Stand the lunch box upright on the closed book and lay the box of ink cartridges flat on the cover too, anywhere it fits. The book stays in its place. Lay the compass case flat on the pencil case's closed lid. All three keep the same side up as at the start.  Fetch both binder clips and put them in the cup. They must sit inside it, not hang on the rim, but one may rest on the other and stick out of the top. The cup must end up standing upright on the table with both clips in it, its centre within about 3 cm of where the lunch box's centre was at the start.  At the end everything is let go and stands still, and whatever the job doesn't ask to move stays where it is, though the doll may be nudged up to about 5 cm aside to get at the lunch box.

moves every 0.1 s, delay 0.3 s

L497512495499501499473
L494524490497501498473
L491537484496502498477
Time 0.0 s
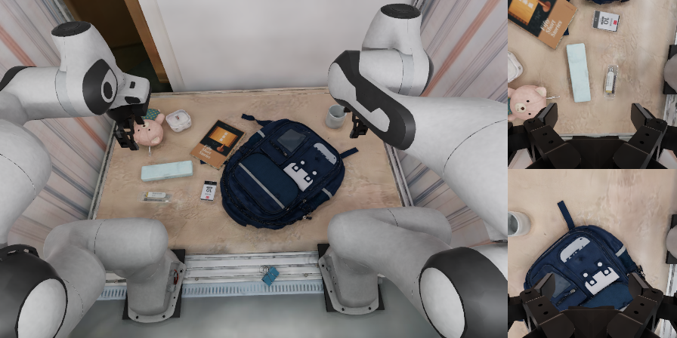C561 R562662373500600500503500400085e567579254 L409664366500600498502498400085e414580249

L489547481496503497485
L488549481496503497494
L487550482496503497500
L487551482495504498500
L487550483495504498500
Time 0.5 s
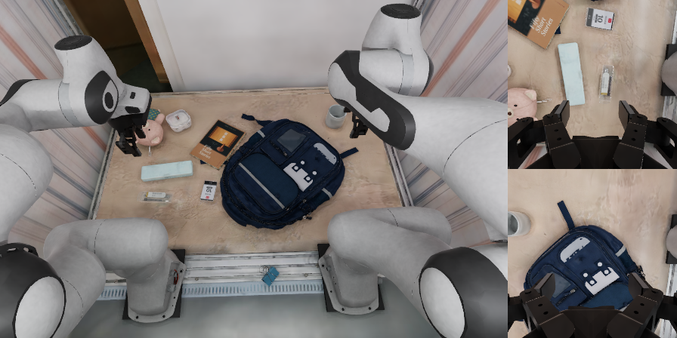C561 R562662373500600500503500400085e567579254 L408670363501600495502495400058e413580249

L488551484495504498500
L488552485496504498500
L488549486496503498500
L489550486496503499500
L489551486496503499500
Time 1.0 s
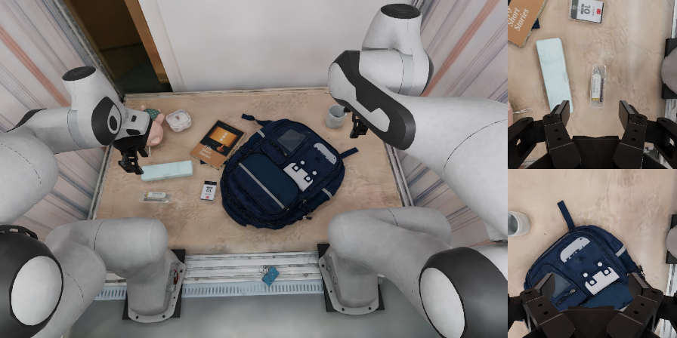C561 R562662373500600500503500400085e567579254 L404689357506599490499490400058e413578254

L491541489497503499500
L491540490497503499500
L492538492497503500500
L493532494497502500500
L494531494497502500500
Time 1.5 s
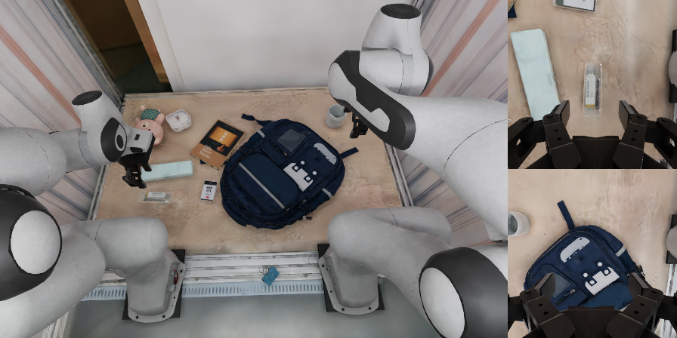C561 R562662373500600500503500400085e567579254 L402704353508599487497487401058e411574264

L494529494498502500500
L495527495498502500500
L496523494498502499500
L496521495
L497518496
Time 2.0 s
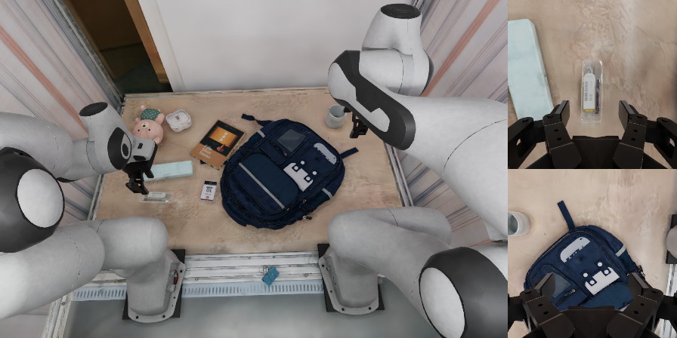C561 R562662373500600500503500400085e567579254 L401713351508599486497486401058e410572274

L499517497
L500517497
L500517497
L501516496
L502513496
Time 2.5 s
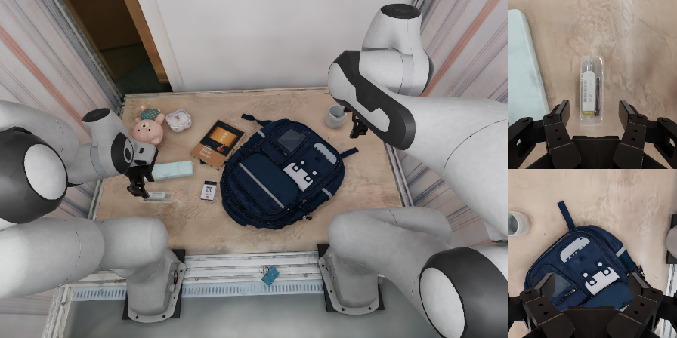C561 R562662373500600500503500400085e567579254 L399719351508599485496485401058e409571281

L502510496
L502508497
L502506498
L502506498
L502506498
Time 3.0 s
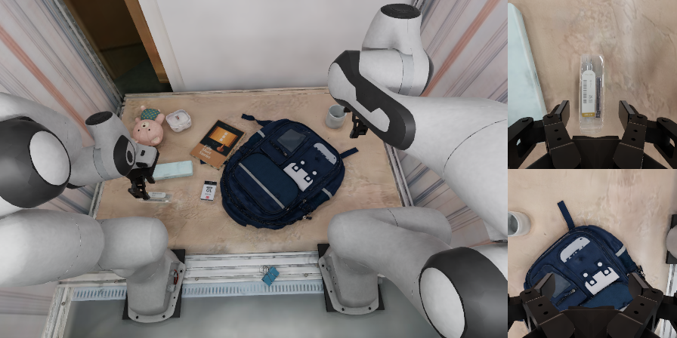C561 R562662373500600500503500400085e567579254 L399721351507599484496485401058e408571286

L502505498
L502504498
L501503498
hold
hold
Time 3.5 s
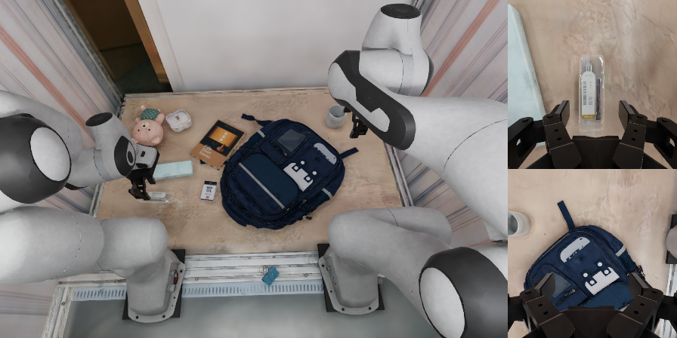C561 R562662373500600500503500400085e567579254 L399722350508598484495485401058e408571287

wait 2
L500502500
L500505500
L500507500
L500510499
L500511499
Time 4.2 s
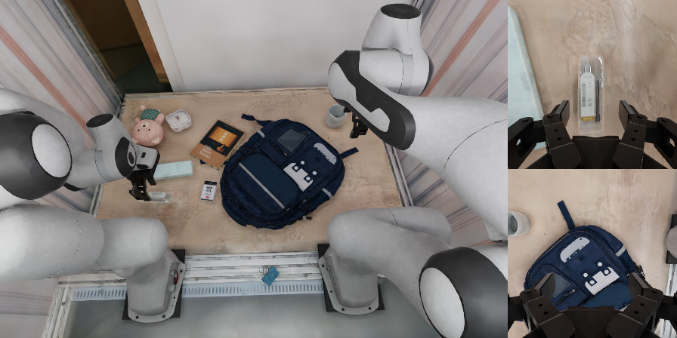C561 R562662373500600500503500400085e567579254 L400723350508598484495485401058e408571289

L500511499
L500511500
L499511500
L499511501
L499512501
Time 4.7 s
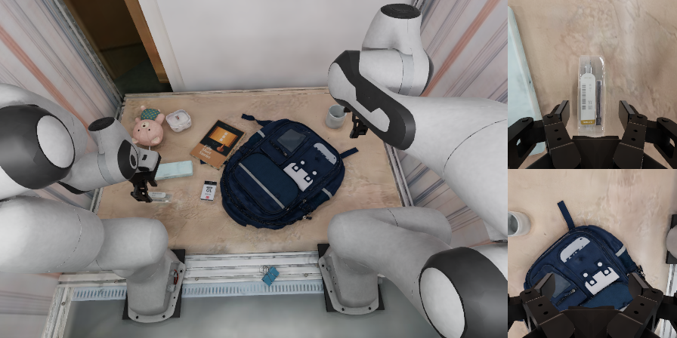C561 R562662373500600500503500400085e567579254 L400726350509598485495485401058e408571292

L500512501
L500512501
L499511502
L499511502
L499511503
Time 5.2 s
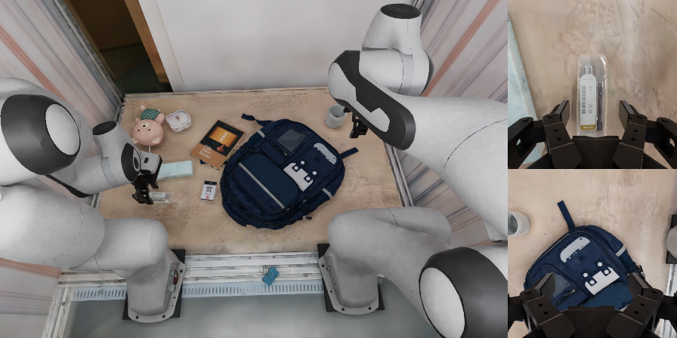C561 R562662373500600500503500400085e567579254 L400730349509598485495485401058e407572298

L499508503
L499506504
L499503505
L499501506
L499501506
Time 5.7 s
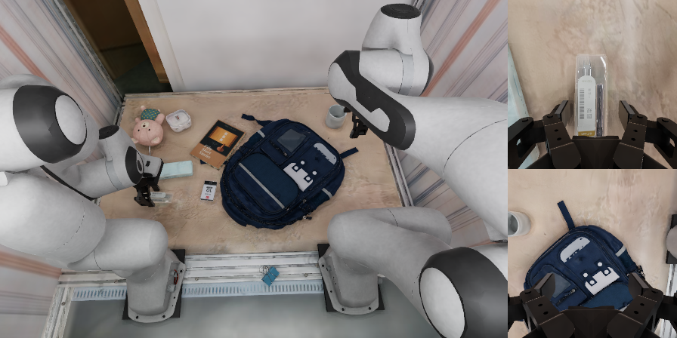C561 R562662373500600500503500400085e567579254 L400733348509598485495485401058e408572303

L499500505
L500501504
L500501502
hold
hold
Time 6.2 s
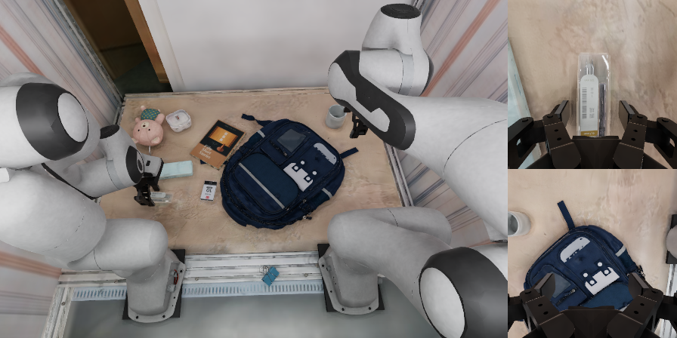C561 R562662373500600500503500400085e567579254 L399734349508598485495485401058e408573305

hold
hold
hold
hold
hold
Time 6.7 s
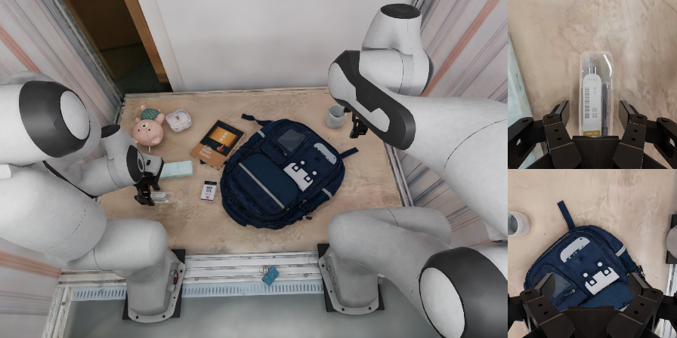C561 R562662373500600500503500400085e567579254 L399734350508598484495485401058e408573306

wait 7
L501499500500501500460
L501499500500501500460
L500499500500501500460
L500499500500500500460
L500499499500500500461
L500499500500500500461
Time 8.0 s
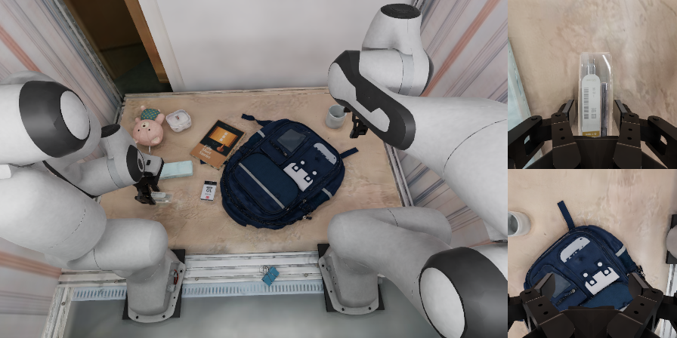C561 R562662373500600500503500400085e567579254 L399734350508598484494484401042e408573306

L500499500500500501461
hold
hold
hold
hold
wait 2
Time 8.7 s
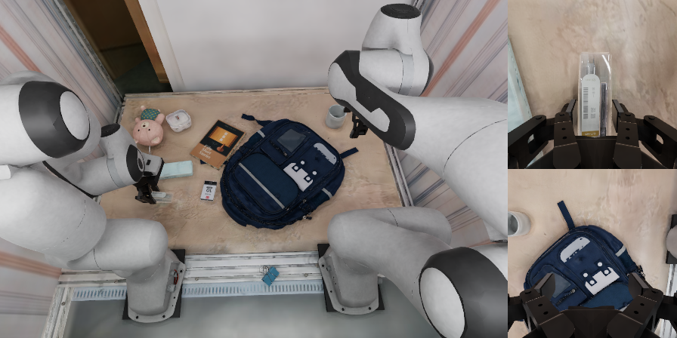C561 R562662373500600500503500400085e567579254 L400734350508598484494484401039e408573306

hold
hold
L500492499
L500483500
L501473504
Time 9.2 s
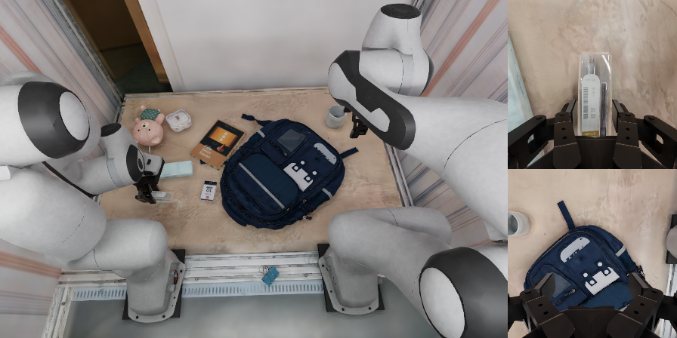C561 R562662373500600500503500400085e567579254 L400734350508598484494484401039e408573305

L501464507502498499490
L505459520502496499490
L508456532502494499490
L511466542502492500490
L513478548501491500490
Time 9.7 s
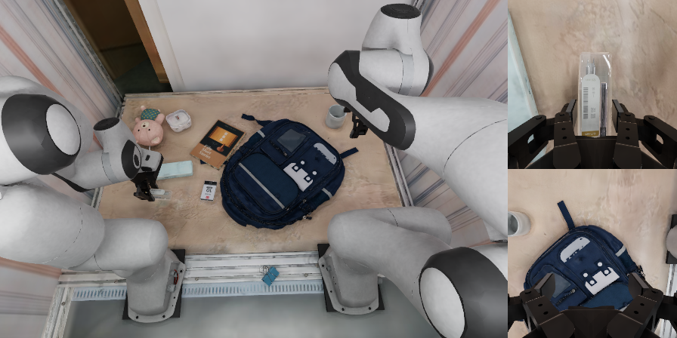C561 R562662373500600500503500400085e567579254 L400727351508598482495483402039e408571297

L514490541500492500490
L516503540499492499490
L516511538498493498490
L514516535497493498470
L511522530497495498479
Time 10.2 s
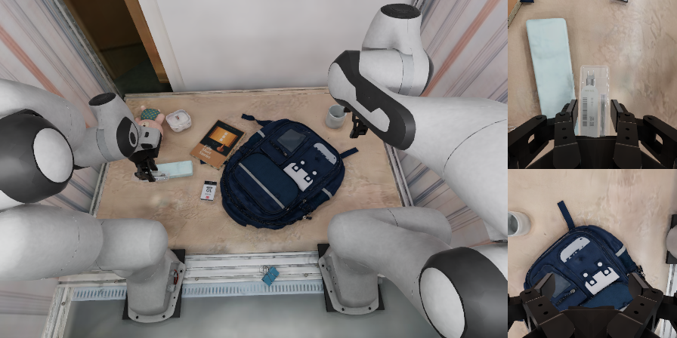C561 R562662373500600500503500400085e567579254 L403715364508599487504487401034e409571290

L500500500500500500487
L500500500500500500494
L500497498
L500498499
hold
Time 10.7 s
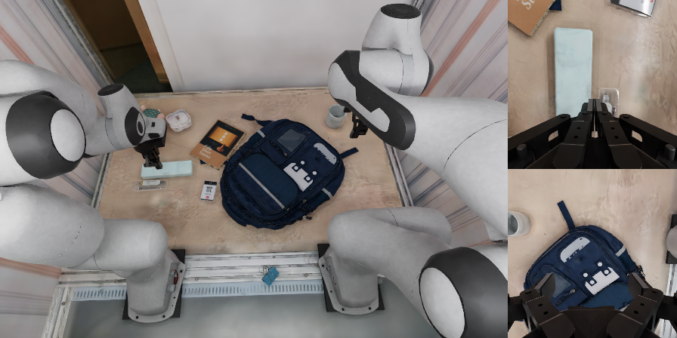C561 R562662373500600500503500400085e567579254 L405717372509599486509485402002e409571298

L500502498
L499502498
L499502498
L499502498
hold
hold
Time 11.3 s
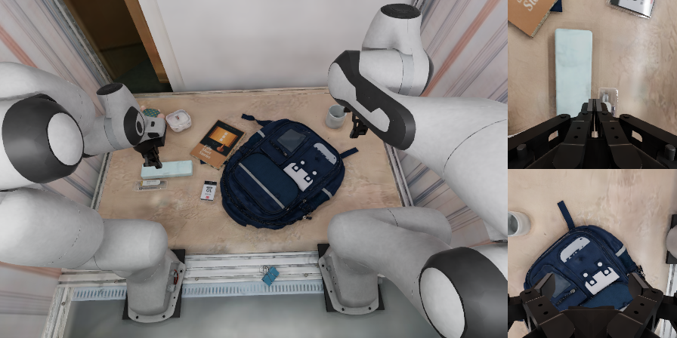C561 R562662373500600500503500400085e567579254 L405716372509599487510486401002e409571297

hold
hold
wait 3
L489501497502501501540
L477502492504502502540
L465503487506503503540
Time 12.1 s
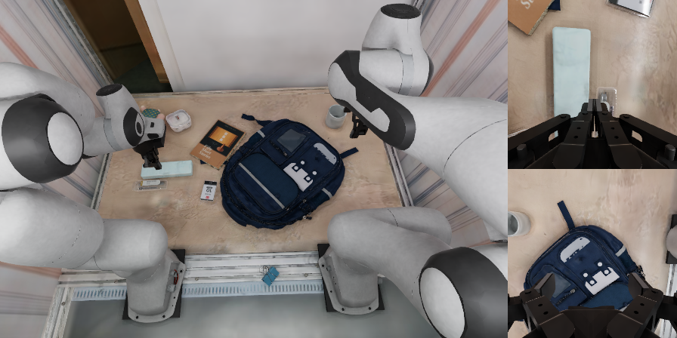C561 R562662373500600500503500400085e567579254 L405716371509599486510485402002e409571296

L457504482507503503540
L458503481507503503537
L462504482507502503528
L468505485506502503521
L474506488506502503512
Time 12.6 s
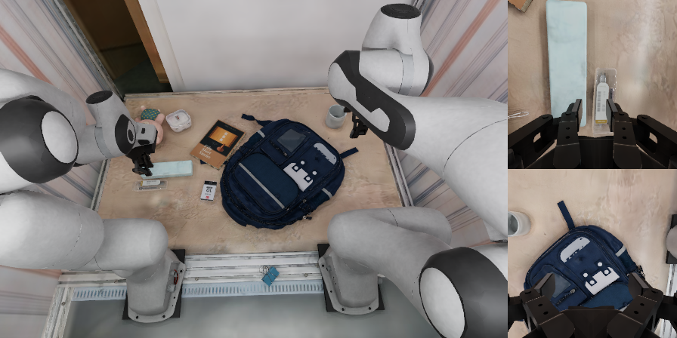C561 R562662373500600500503500400085e567579254 L395717368506599491508490401033e408571294

L479506491505502502500
L483505493504502502500
L487506495502502501500
L489507496
L491508497501501501500
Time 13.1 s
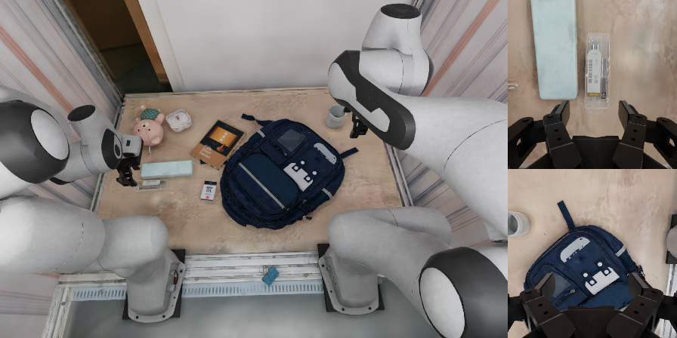C561 R562662373500600500503500400085e567579254 L385719363502600497507497400058e406571291

L491510498
L490512498501501502500
L490513498
L491512498
L493509498
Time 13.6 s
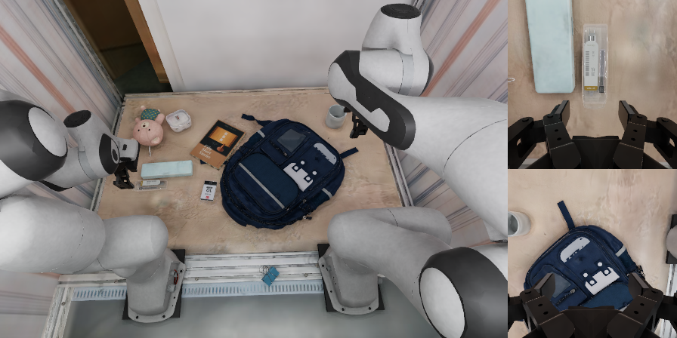C561 R562662373500600500503500400085e567579254 L382721361502600500506500400058e405571291

L494507499
L494505500
L494505500
L494505500
L495504500
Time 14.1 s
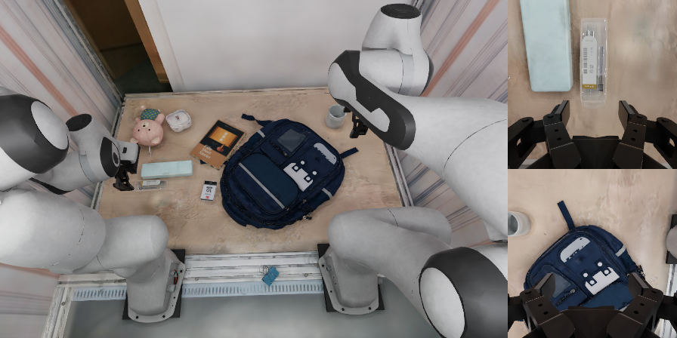C561 R562662373500600500503500400085e567579254 L381723361501600500506500400058e405571294

L497503500
L498502501
L499500502
L499499503
L500499503
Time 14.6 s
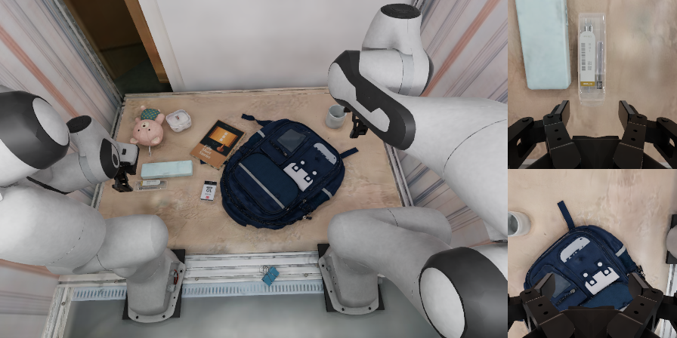C561 R562662373500600500503500400085e567579254 L380724360500600500506500400058e405571295

L500499502
hold
hold
hold
L501503500500500500492
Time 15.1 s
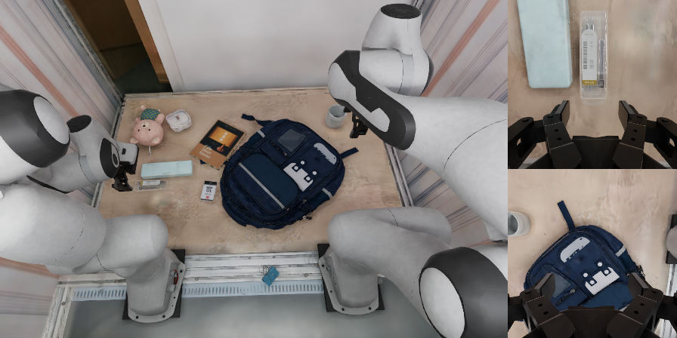C561 R562662373500600500503500400085e567579254 L379724361500600500505500400058e404572296

L502506500500500500492
L502508500500500500495
L502510501
L502511502
L503511503
L503512503
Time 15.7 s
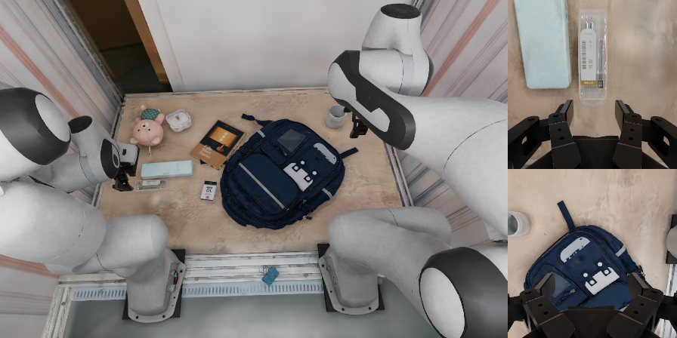C561 R562662373500600500503500400085e567579254 L379725361500600500505500400050e404572298

L503512503
L503511503
L503511503
L503511503
L503511503
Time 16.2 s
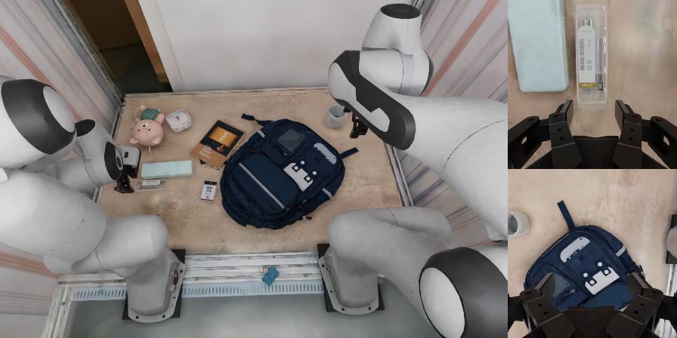C561 R562662373500600500503500400085e567579254 L379729360500600500505500400050e404573303

L503511502
L503511501
L504509499
L504507497
L505504497
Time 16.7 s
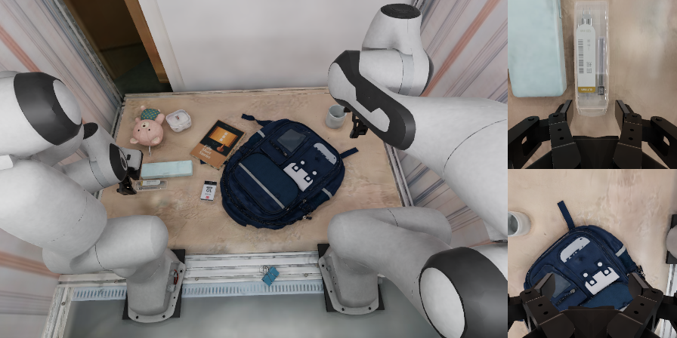C561 R562662373500600500503500400085e567579254 L380733360500600500505500400050e403574308

L506501498
L507500498
L509500498
L508499498
L507499498
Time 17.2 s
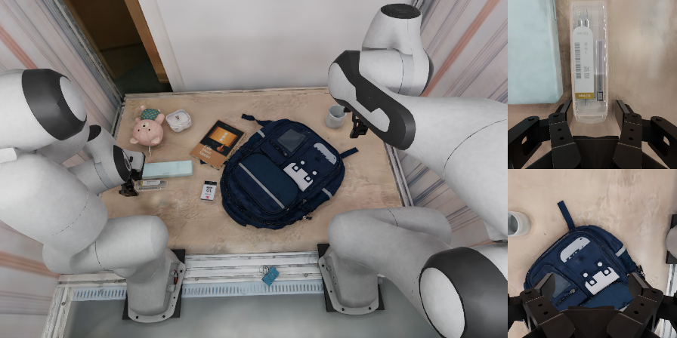C561 R562662373500600500503500400085e567579254 L381735360500600499504499400050e404575312

L506499498
L505499498501497500500
L505499498501497500500
L505499498
L503499498
L502499498
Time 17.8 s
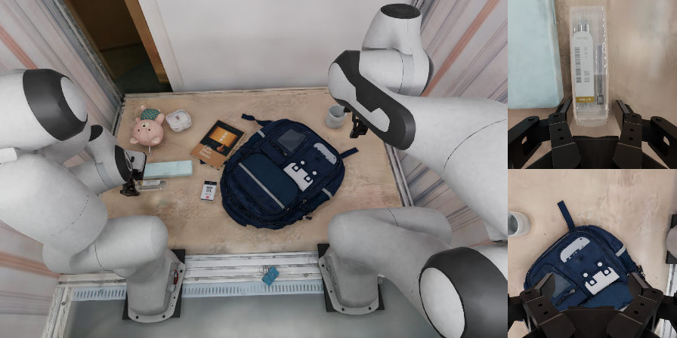C561 R562662373500600500503500400085e567579254 L382735360500600499503499400050e404575312

L500498499
hold
L500498500
L500498500
hold
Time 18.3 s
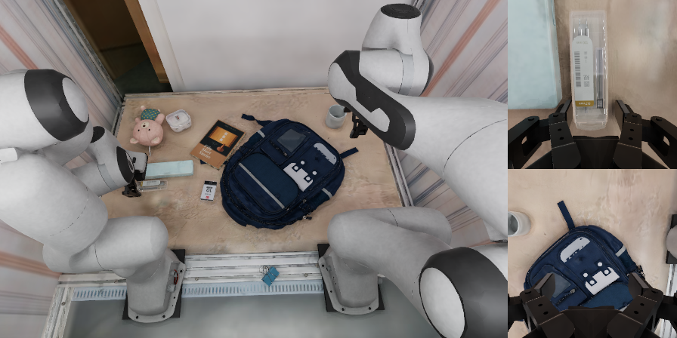C561 R562662373500600500503500400085e567579254 L383735359500600500506500400050e404575312

hold
hold
hold
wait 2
L500500500500500499460
L500500500500500499460
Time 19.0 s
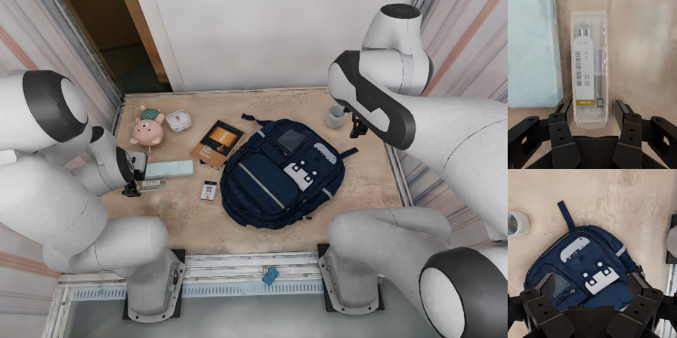C561 R562662373500600500503500400085e567579254 L383734359500600500506500400050e404575311

L500500500500501499460
L500501500499502500461
L500501500499501500461
L499501500499501500461
hold
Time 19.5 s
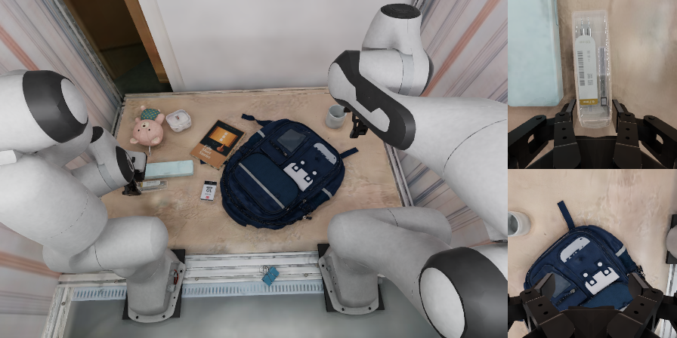C561 R562662373500600500503500400085e567579254 L383734359500600501507501400039e404575311

hold
hold
hold
hold
hold
hold
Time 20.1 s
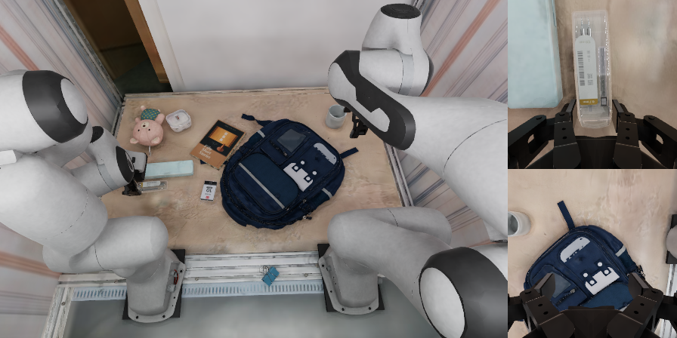C561 R562662373500600500503500400085e567579254 L383734359500600500505500400039e404575311

hold
L499495500
L499489499
L499480499
L500473500
L503465503
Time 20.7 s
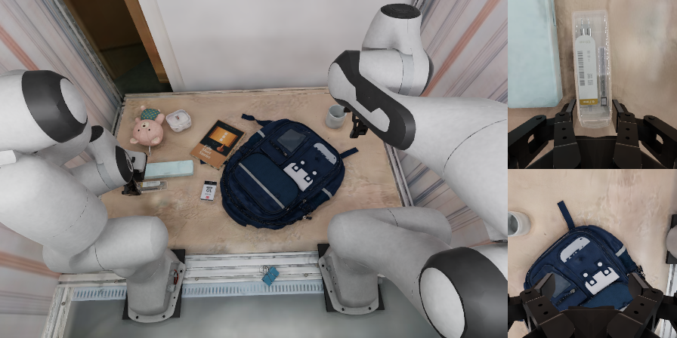C561 R562662373500600500503500400085e567579254 L383734359500600499505499400039e404574310

L506460505503499499490
L515463515503499499490
L524467524503499499490
L529474530
L535484535
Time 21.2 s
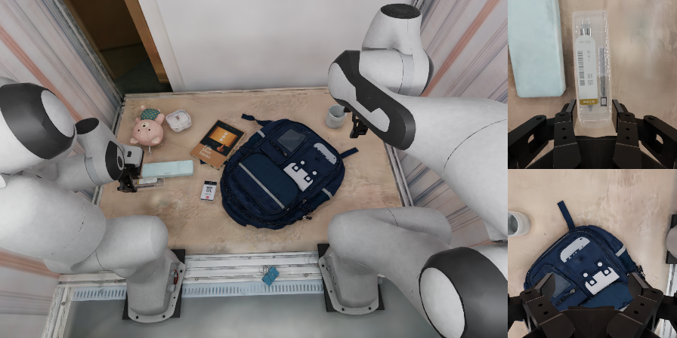C561 R562662373500600500503500400085e567579254 L382726360500600497505497400039e404572300

L535493536
L533499534
L526503527
L520511521
L515515516
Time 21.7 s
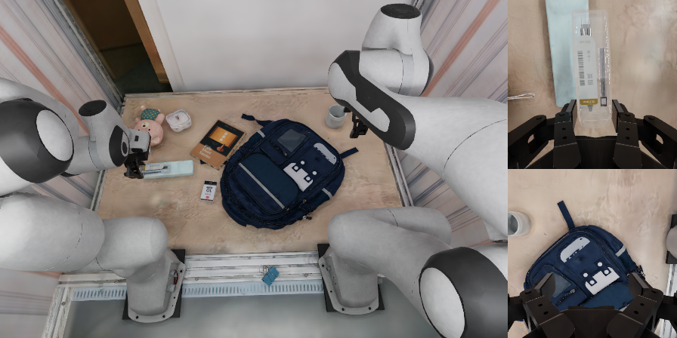C561 R562662373500600500503500400085e567579254 L389719368500600500505500400039e407571293

L512517513
L511517513
L510513512
L509512511
L508512510
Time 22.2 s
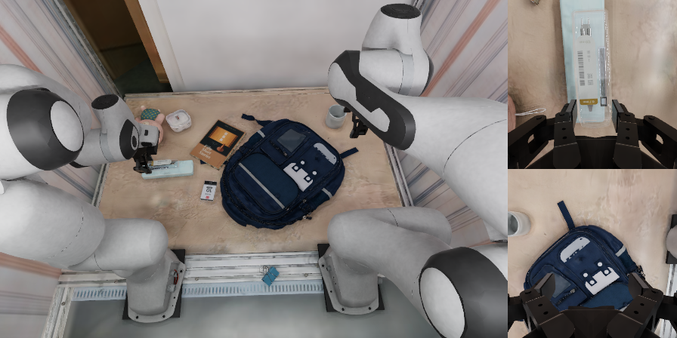C561 R562662373500600500503500400085e567579254 L395721374500600498505498400039e408572301

L507511509503500499490
L507511508
L506510508
L506509508
L506507508
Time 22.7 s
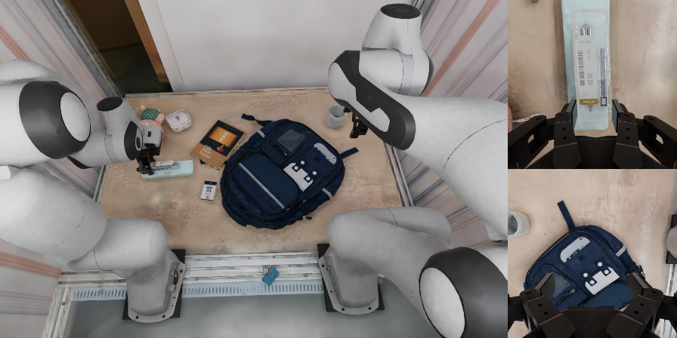C561 R562662373500600500503500400085e567579254 L396725375500600498506498400039e408573306

L506505508
L506503508
L506502508503501499490
L505502506
L503502503
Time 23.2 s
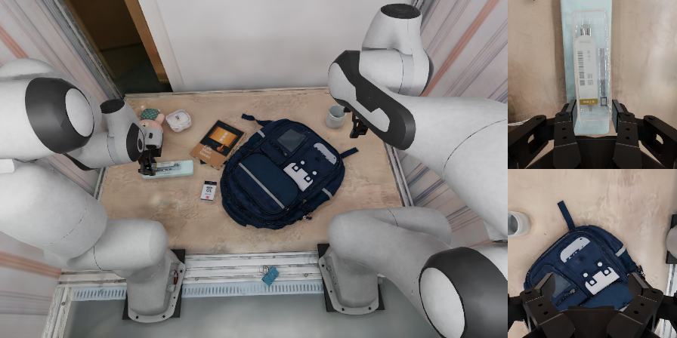C561 R562662373500600500503500400085e567579254 L396727376500600498507498400039e408574308

hold
hold
hold
hold
hold
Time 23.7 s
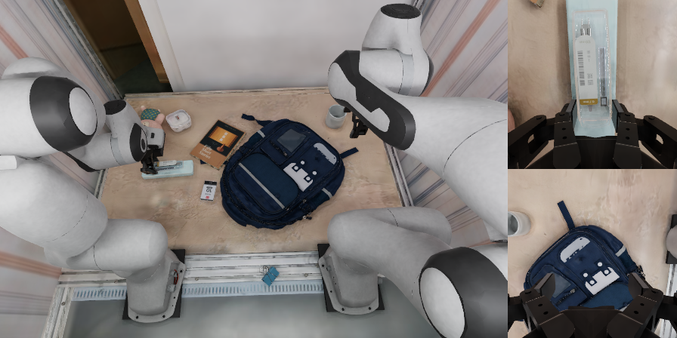C561 R562662373500600500503500400085e567579254 L398727377501600500506500400039e409574310

L499499500500500500517
L499499500500500500517
L499499500500500500517
L499499499500500500511
hold
hold
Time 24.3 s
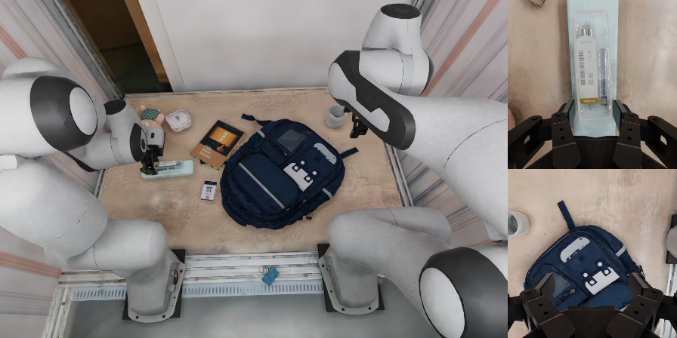C561 R562662373500600500503500400085e567579254 L397727378501600500506500400049e409574310

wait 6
L500490499
L500480499
L500466499
L500455498
L500452500500496501500
L501452502500492501500
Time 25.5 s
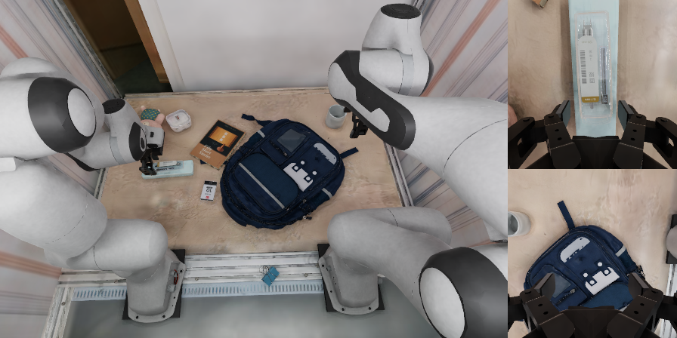C561 R562662373500600500503500400085e567579254 L397726378501600500505500400056e409574307

L504464506500485501500
L506475509499480502500
L507485512498476502500
L508491514498474502500
L508494516498474502500
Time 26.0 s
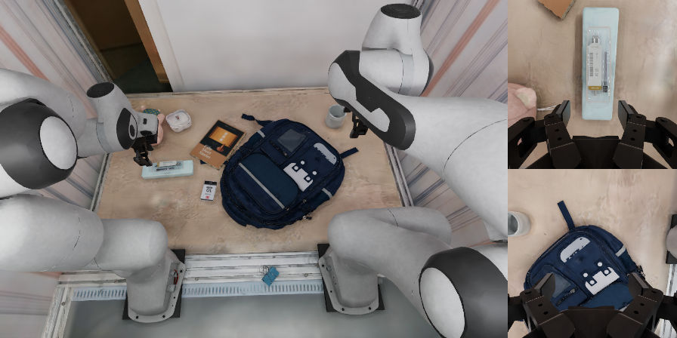C561 R562662373500600500503500400085e567579254 L398711379502600502513501401056e408571293

L507496517498473502500
L507498518497473501500
L507499518497473501500
L508500519497473501500
L509500519497472500500
